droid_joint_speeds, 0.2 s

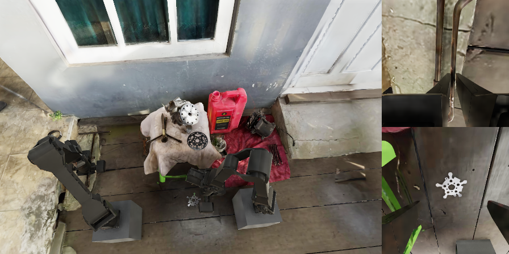R joints 65 109 26 4 -5 159, 87 -68 -202, 0 23 -97, -100 5 1, 85. L joints 33 132 56 -9 -9 28, 260 502 -250, -3 17 -99, 9 -98 -17, 5. Camera -126 -22 762, 52 -3 -85, -9 -100 -2

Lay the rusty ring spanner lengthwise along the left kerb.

[0.00, 0.00, 0.00, 0.00, 0.00, 0.00, 0.00, 0.49, 0.15, 0.08, 0.29, -0.07, 0.68, 1.00]
